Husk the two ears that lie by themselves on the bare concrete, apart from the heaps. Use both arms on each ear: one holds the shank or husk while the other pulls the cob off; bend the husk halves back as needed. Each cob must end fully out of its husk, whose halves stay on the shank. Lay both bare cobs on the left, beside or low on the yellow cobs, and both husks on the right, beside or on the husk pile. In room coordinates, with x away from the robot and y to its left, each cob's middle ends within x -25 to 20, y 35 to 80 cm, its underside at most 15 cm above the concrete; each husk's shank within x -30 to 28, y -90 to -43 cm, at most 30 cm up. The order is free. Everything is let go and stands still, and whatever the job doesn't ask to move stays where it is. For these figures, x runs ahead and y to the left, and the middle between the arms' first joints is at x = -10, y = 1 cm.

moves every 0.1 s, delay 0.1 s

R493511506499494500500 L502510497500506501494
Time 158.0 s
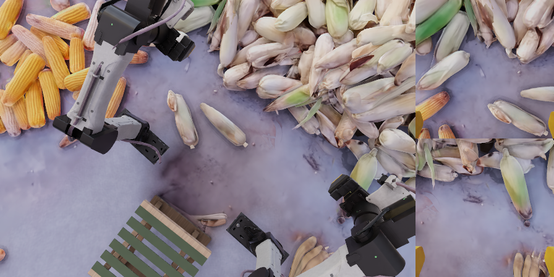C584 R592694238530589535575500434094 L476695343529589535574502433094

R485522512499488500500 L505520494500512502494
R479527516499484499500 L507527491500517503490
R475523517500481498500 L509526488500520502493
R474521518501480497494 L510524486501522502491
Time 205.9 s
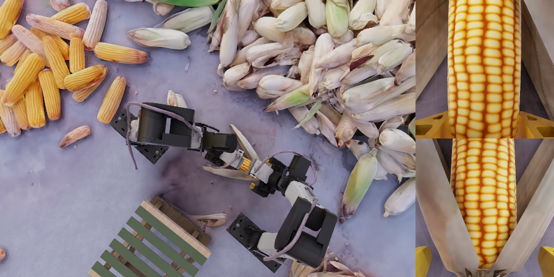C584 R543787251456587523549501587083 L518789265548584474452500412044

R498501499499500501460
R499500500500500501460
R498500499499500501460
R499500500500500501460
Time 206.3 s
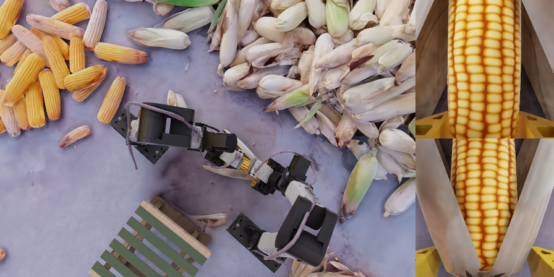C584 R543787251456587524549501587066 L518789265548584474452500412044

R499500500500500501460
hold
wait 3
R499498500500507501490 L504497506500508500490
R500496501500515500490 L508495512500515500490
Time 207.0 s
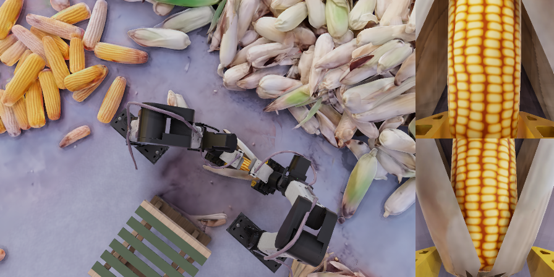C584 R543787251456587524549501587066 L518789265547584474452500412044

R499496499499521500490 L514494515500522499490
R500496499499523500490 L516496517500524497490
R500499501499524499490 L519499517499525496490
R501501502499524498490 L521502517499526495490
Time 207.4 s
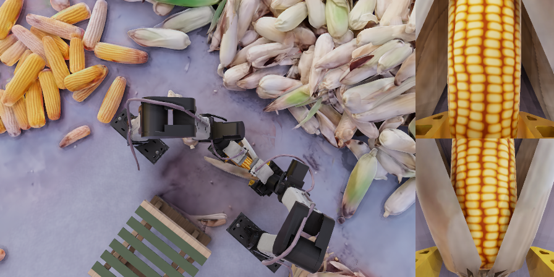C584 R543787251461586533568503573064 L520789270537585463433496426044

R506510489493518494490 L513506519503516497490
R511518477488512490490 L504511521507506500490
R500500500500500500490 L500500500500500500490
R500500500 L500500500
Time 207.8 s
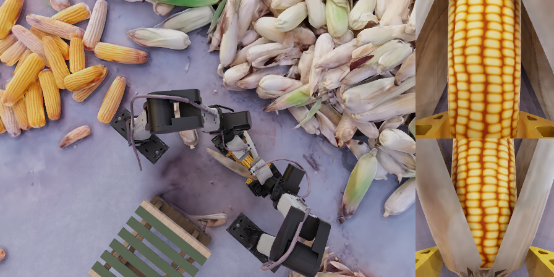C584 R542787251463585537576505565063 L522789273532585458425495434044

R501498504
R501498505
R505506493495501495490 L494506509503497502490
R509515481489503491490 L489511516506495505490
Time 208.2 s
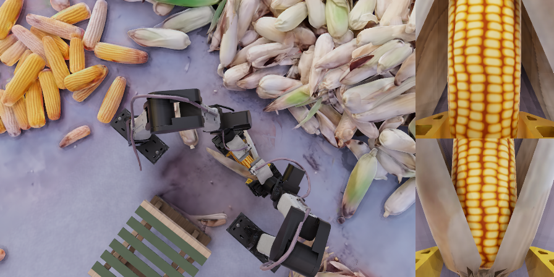C584 R542787251463585537576505565063 L522789273532585458425495434044

R513521471484504488490 L483515523510493508490
R516527460479504485490 L477520528512492510490
R517528457478504484490 L472523534514490513490
R519528454477505483490 L467526540515489516490
R520527457478504482490 L465527540512489521490
R520527457478504482490 L463528540509488526490
R520527457478503482490 L463528538505488528490
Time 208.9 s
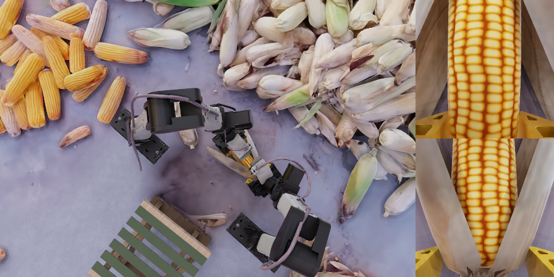C584 R542787250463585536578507562062 L522788274527586457424492436044

R520527457479500481490 L461529535502487530490
R519527457480498480490 L460529533502485529490
R519527457481496479490 L458530531504484527490
R521528453480494477490 L457531530505483525490
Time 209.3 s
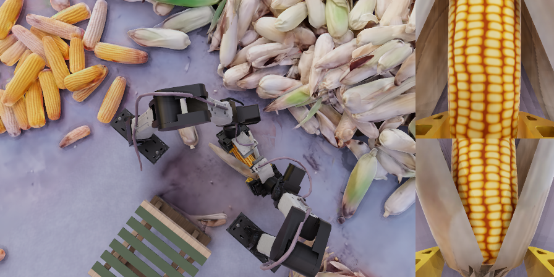C584 R542787250461585536581512558061 L523787275518586452422483440044

R520526455481494477490 L457531530507482524490
R517521464486493480490 L453527536511485519490
R514516473490493483490 L448523542516487515490
R511511481494492486490 L446518548520490511490
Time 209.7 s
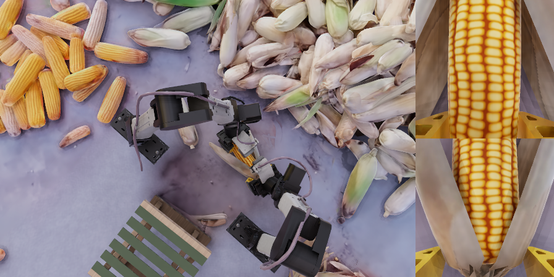C584 R542786250462585536579511560059 L523788275520585451422484440044

R512512481493494487490 L447518548520490513490
R507505492498496492463 L454514546522494509490
R506494513508496496474 L460510541523499504490
R503487523512497499493 L459505543525501501490
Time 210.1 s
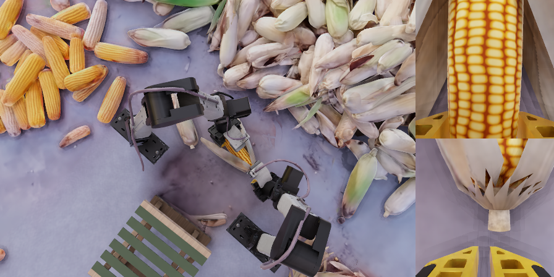C584 R541789245464589529577511562000 L514788283521589460425489435044

R503479521511498497500 L460496545521501502490
R505472516509499494500 L461487545515500503490
R511464512509500492500 L464479543511499503490
R515462508508501493500 L469472537507501501490
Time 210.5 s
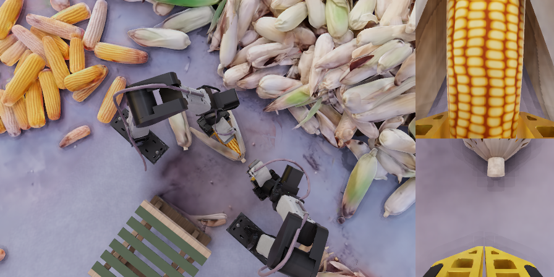C584 R540783247462586533576508565000 L502785295517595475426496433044

R521464503508501494500 L476469529504503497490
R526466502509500494500 L483468526501503494490
R526473504510499494500 L490475521501503492490
R523480507510498493500 L496481516500503492490
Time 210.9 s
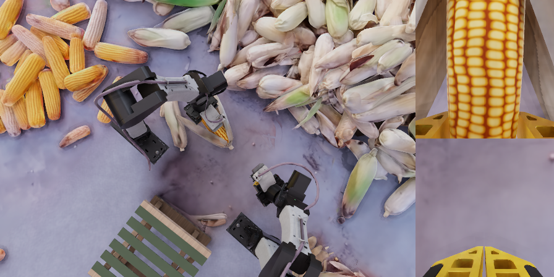C584 R542775243461585535577510563000 L492778304513597478426494433044

R520485507509497493500 L502485511500503492490
R518487506508498493500 L502486508499502494490
R518487506507498492500 L504486508500502493490
R518487506507498492500 L505485510500501493490
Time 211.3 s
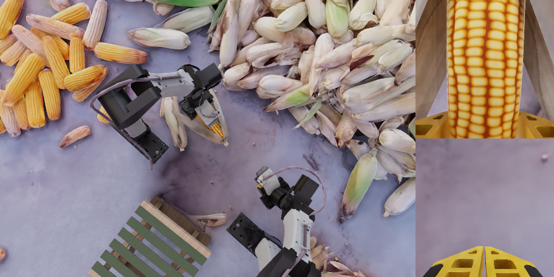C584 R544773242460584536576509564000 L490777306513597477425495434044

R519487506507499492500 L504485510500500493490
R518488507506499492500 L506486508500500493490
R516490508506499492500 L507487506500500493490
R515491509505499492500 L508487504500500493490
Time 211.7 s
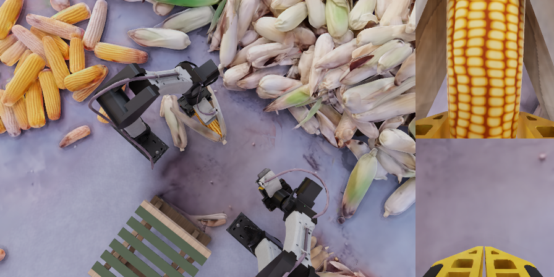C584 R545772241460584537576508565000 L489776308513596477424495435044

R515491509505500493500 L508488504500499493490
R515491509505500493500 L509488504500499493490
R515491509505500493500 L508488504500499493490
R512493506503500494500 L508490502499500494490
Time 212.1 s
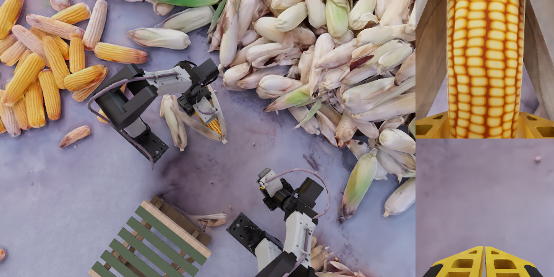C584 R547771243462583540576504565000 L489775309516596479424498435044

R508497503501500495500 L506494500498500496490
R505500500500500497500 L504497498
R503501499 L501499498
R502501499
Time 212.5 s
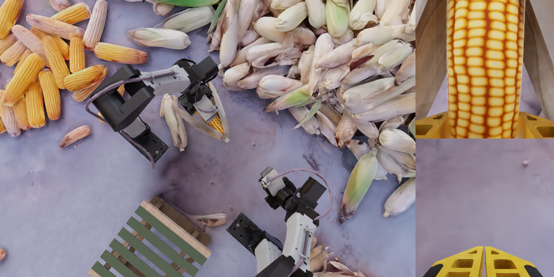C584 R548770243464584541576501565000 L491773309519596477424499435044

hold
hold
hold
hold
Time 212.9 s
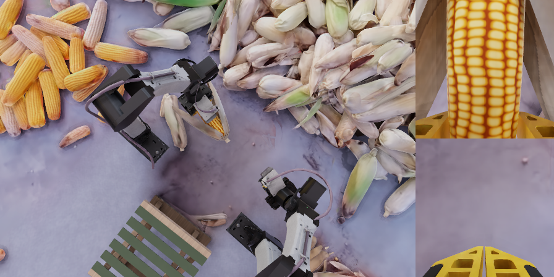C584 R548770243465584541576500565000 L491773309519595477424499435044

R505503500498500498514 L512501492
R510506500496500497513 L524502484
R514508499494500496522 L533504477500498501490
R514512497492499496513 L536507475499497502490
R514512496492499496519 L533509474499495503490
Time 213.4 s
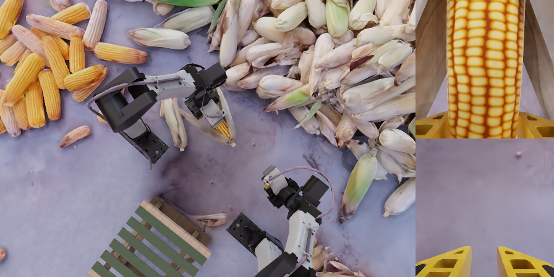C584 R552771244468587538576499565025 L500773303521595477422502437044

R514513496492499496513 L532510474499494504490
R515513496492499495520 L533509474500494504490
R514513496492498495514 L534510476500494503490
R515513496492498495520 L534510477501494503490
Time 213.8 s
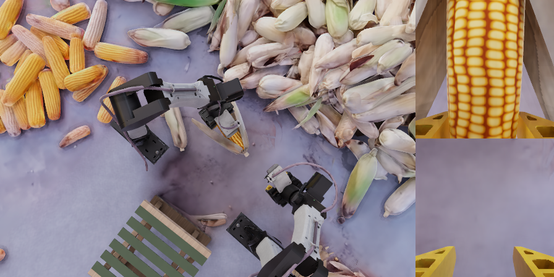C584 R557774244472591531575500566050 L512774295521595476423501436044

R515513497492498495513 L534511477501494503490
R515513496492499495519 L534512477501495503490
R515513496492499495514 L534514477502495503490
R516513497492499495520 L532518477502495503490
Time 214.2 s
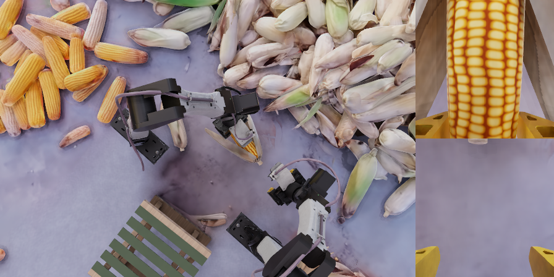C584 R562776243477594525574501567076 L523775287520595476424499435044

R516513497492499495514 L531522477502495502490
R511511497494499496506 L524530481502495502490
R506508497496499498500 L517536485503496502490
R502506497 L508535491503496503490
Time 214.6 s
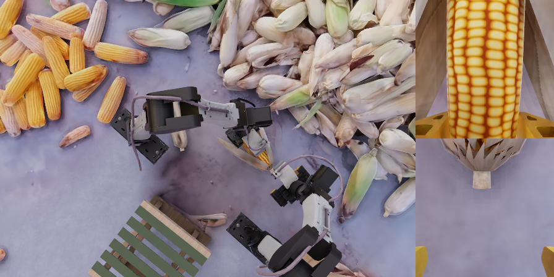C584 R565778243480596520574501567089 L532781281521595476426500433044

R501505498 L502531496503497503490
R500506498 L501520499503498502490
R499506498 L500517499503499502490
R500504499 L498516499503499503514
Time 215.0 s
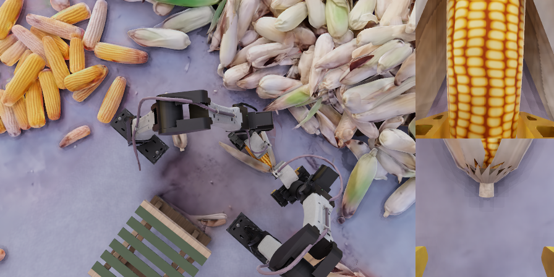C584 R566779243481596518574502568089 L534786280521595476427499432044

R500502499 L498516499503499503505
L497516499503499503500
L495515499503499503500
L492514499503499504500
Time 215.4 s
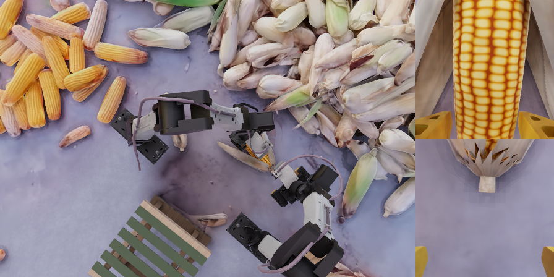C584 R566780243481596518574502568089 L535787279522594476427500432049

L493511501503499503500
L493510501503499503500
L493510500497500499500
L493509500492500494500
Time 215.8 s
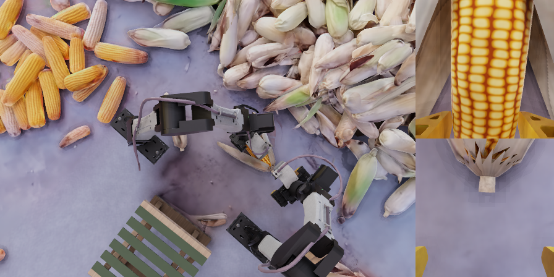C584 R566780243481596518574502568089 L536787279524595478428502431048

R497503503 L491509499487501492500
R495507505 L487506497484501492500
R492509506 L487504498483501491500
R488510506498501500500 L488501498482502490500
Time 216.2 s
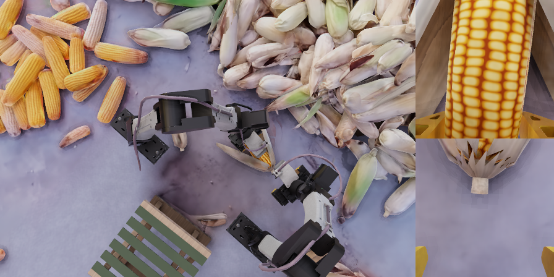C584 R567781244482596519573500568089 L536789278536587467428504431048

R486510505 L490500499482502490500
R485511503497502501500 L490498498482502489500
R487509498496502502500 L491497498486502493500
R487510496496502502500 L490496498487502494500
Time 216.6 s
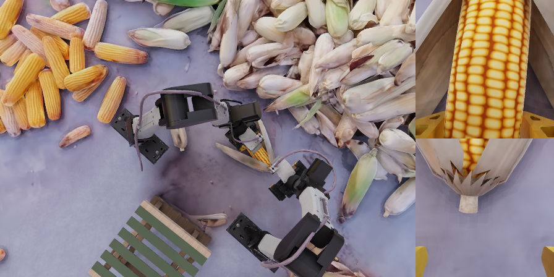C584 R565783248483597519573499568089 L536790279547576455428502430048

R488509497497502502500 L492495498488502493500
R487509498497501502500 L491497498487502493500
R486510497496501502500 L490497499487501494500
R487510497497501502500 L490497499487501494500
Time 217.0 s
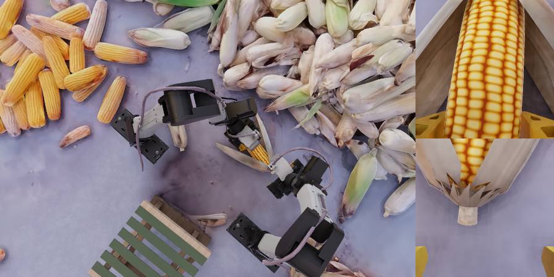C584 R563785249483597519573499568089 L537790278553566447428503431048

R487509498497501502500 L491496499487501494500
R488507496497502502500 L491496499489501496500
R489506494497501502500 L490496499492500498500
R492504494497501501500 L490496499494500500500
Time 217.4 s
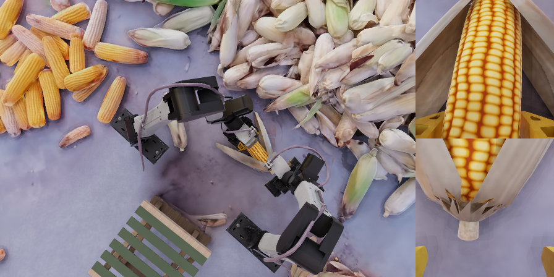C584 R562787250483597518573500568089 L537790278557559442428503431048

R492504493497501501500 L491496499495500501500
R492504493497501501500 L491496500496501501500
R491504493497501502500 L491497500496501501484
R492503493 L493497500497501500484
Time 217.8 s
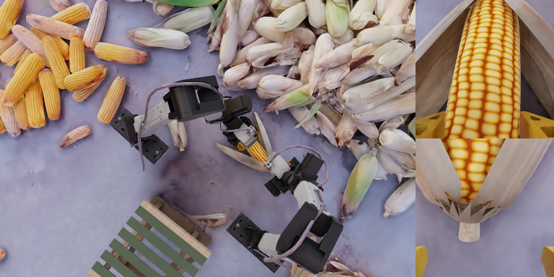C584 R561787250483597518574500568089 L535790278557557441428501431047

R495502495 L496497500498500500486
R497501497 L498497500499500500486
R498501498 L500498501500500500486
R498500498 L501498501
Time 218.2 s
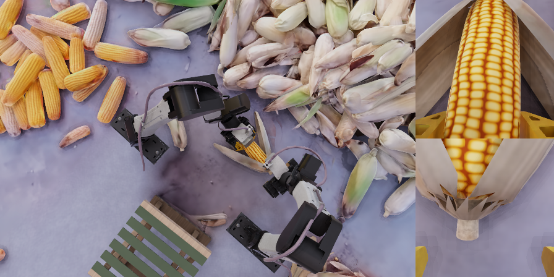C584 R561788249483597517574502567089 L534789277556556439427499431047

L501498501
L502498501
L502498501
L502498501
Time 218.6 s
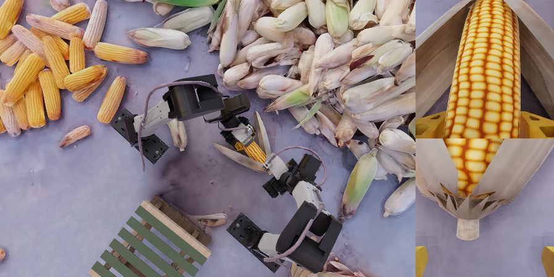C584 R560788249482597516574502567089 L534789277556556439427498432047

L502498501
L502498501
L502498501
L502498501
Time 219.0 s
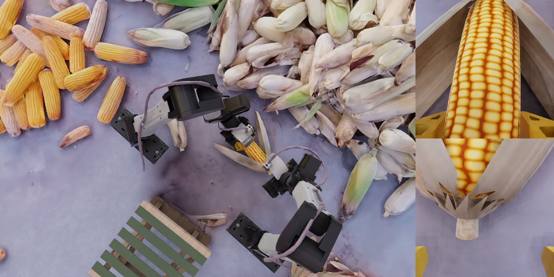C584 R560788249482597516574502567089 L534789277556556439427498432047

L502498501
L502498501
L502498501
L502499501
R495500505500500499505 L502499501
R490500509500501499505 L502499501
R486499511499503499500 L502499501
R487499512499505498500 L502499501
R494499510500505498500 L502499501
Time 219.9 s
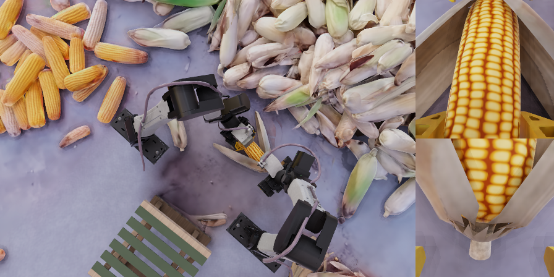C584 R555788251482597514573504568093 L534789277556556439427498431047

R497499511500505498500 L502499501
R498499511500505498500 L502499501
R496498513500504497500 L502499501
R500498513501504497500
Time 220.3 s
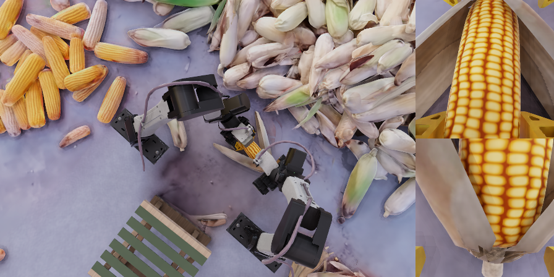C584 R551788252482598513574505567093 L534789278556556439427498431047

R502498514501504497500
R502498515502504498500
R501498517502503498500
R500498517502503498500
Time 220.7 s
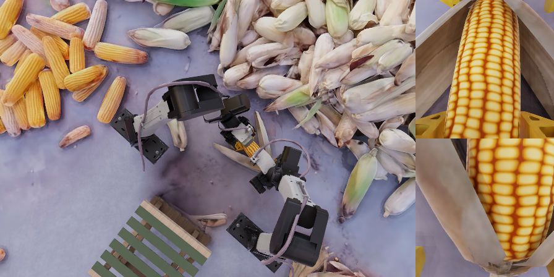C584 R549788253483598512576505565093 L534789278556556439427498431047

R501497517502503497500
R502497516503502498500
R502497515503502499500
R502497515503501500500
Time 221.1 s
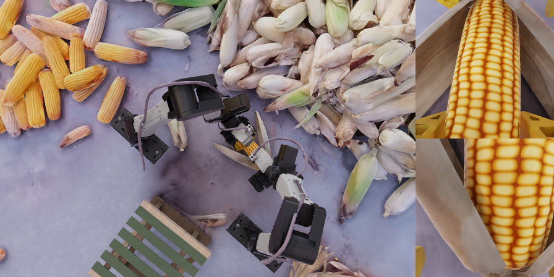C584 R549788253485598511577504564093 L534789278556556439427498431047

R503497515503501500500
R503497514504500500500
R502497513503500500489
R501498510503500500489
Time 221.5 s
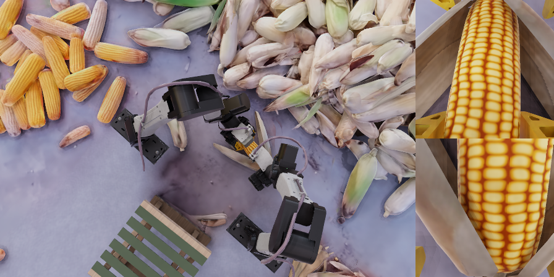C584 R550788255486598513577503563088 L534789278556556439427498431047

R501498507502500500494
R499499504
R499499503
R499499502
